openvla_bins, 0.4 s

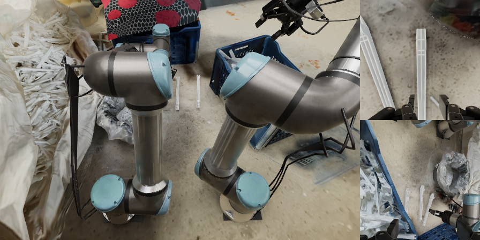R 301 -312 761, -59 43 68, -81 -29 -51, 88. L -84 -223 1181, -1 53 85, -94 -29 17, 41. Camera 934, 1 -53 -85

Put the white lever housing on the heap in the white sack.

128 128 128 128 128 128 254 128 138 142 129 127 127 121
